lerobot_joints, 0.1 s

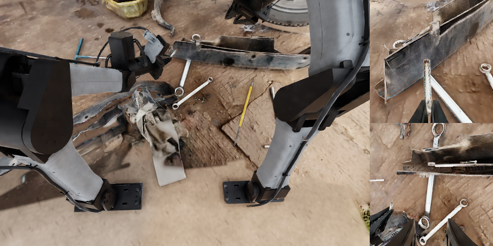R joints 3 126 143 -80 -19 20, 496 -160 276, 43 35 -83, -11 -90 -43, 29. L joints -11 114 60 26 35 23, 477 44 131, 59 -71 -39, -79 -61 -10, 7. Camera 55 1 598, 33 -3 -94, -3 -100 2
{"right_j1.pos": 2.7, "right_j2.pos": 125.7, "right_j3.pos": 143.4, "right_j4.pos": -79.5, "right_j5.pos": -19.3, "right_j6.pos": 19.6, "right_grip.pos": 30, "left_j1.pos": -11.3, "left_j2.pos": 114.5, "left_j3.pos": 59.9, "left_j4.pos": 26.3, "left_j5.pos": 35.0, "left_j6.pos": 23.2, "left_grip.pos": 7}

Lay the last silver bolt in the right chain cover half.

{"right_j1.pos": 2.7, "right_j2.pos": 125.7, "right_j3.pos": 143.4, "right_j4.pos": -79.5, "right_j5.pos": -19.3, "right_j6.pos": 19.6, "right_grip.pos": 31, "left_j1.pos": -16.2, "left_j2.pos": 111.0, "left_j3.pos": 57.7, "left_j4.pos": 40.2, "left_j5.pos": 28.6, "left_j6.pos": 17.2, "left_grip.pos": 0}
